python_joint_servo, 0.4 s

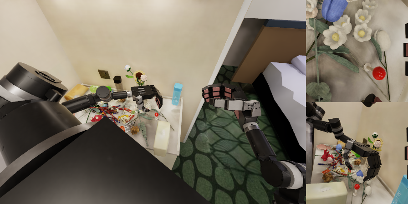R joints 134 -98 -114 -84 20 36 61, 545 75 414, 10 83 54, 54 41 -73, 83, tips -31 89 164, -3 175 199, -8 200 174, -6 219 146. L joints 64 37 122 97 64 14 52, 517 395 131, -10 -94 -32, -90 -5 44, 79, tips -28 -96 159, -7 -179 187, -14 -202 162, -14 -219 131. Torso joints 59. Base. Head 39 49. Camera 99 39 819, 52 41 -75, 63 -78 0
right.servo_j([2.331, -1.707, -1.988, -1.460, 0.346, 0.630, 1.060])
right.gripper.move(0.083)
right.move_thumb(-0.031, 0.089, 0.164)
right.move_index(-0.003, 0.175, 0.199)
right.move_middle(-0.008, 0.200, 0.174)
right.move_ring(-0.006, 0.219, 0.146)
left.servo_j([1.115, 0.646, 2.138, 1.694, 1.125, 0.244, 0.905])
left.gripper.move(0.079)
left.move_thumb(-0.028, -0.096, 0.159)
left.move_index(-0.007, -0.179, 0.187)
left.move_middle(-0.014, -0.202, 0.162)
left.move_ring(-0.014, -0.219, 0.131)
torso.move(0.059)
base.move(0.000, 0.000, 0.000)
head.move(0.680, 0.850)

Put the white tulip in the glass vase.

right.gripper.move(0.082)
right.move_thumb(-0.031, 0.088, 0.164)
right.move_index(-0.003, 0.175, 0.198)
right.move_middle(-0.009, 0.199, 0.174)
left.servo_j([1.318, 0.825, 1.783, 1.518, 0.815, 0.562, 1.694])
left.gripper.move(0.072)
left.move_thumb(-0.027, -0.096, 0.159)
left.move_index(-0.013, -0.173, 0.182)
left.move_middle(-0.020, -0.196, 0.157)
left.move_ring(-0.020, -0.212, 0.127)
base.move(0.000, 0.000, 0.001)
head.move(0.678, 0.849)
